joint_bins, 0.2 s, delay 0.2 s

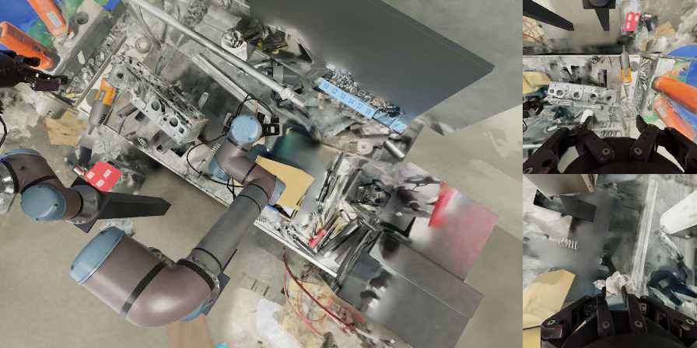R joints 88 -75 112 -140 -85 84, 585 -149 100, 22 6 -97, 97 8 22, 34. L joints 72 -127 113 -104 -81 -15, 371 339 421, 51 -1 -86, 1 100 -1, 88. Camera 362 -325 1170, 10 7 -99, 54 -84 0

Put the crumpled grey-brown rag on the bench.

129 128 128 127 128 129 0 128 128 128 128 128 128 255
